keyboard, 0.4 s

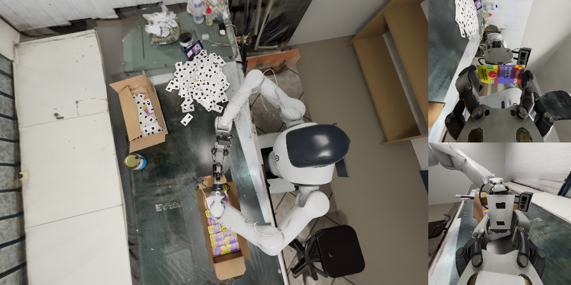R 26 1100 73, -13 -14 -98, -99 -2 14, 46. L 23 1100 63, 2 1 100, 2 -100 1, 90. Camera 1388, 0 99 17, 100 0 0

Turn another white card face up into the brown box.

R> d2 w12 z20 L> d1 f4 s9 k3 q1 x19
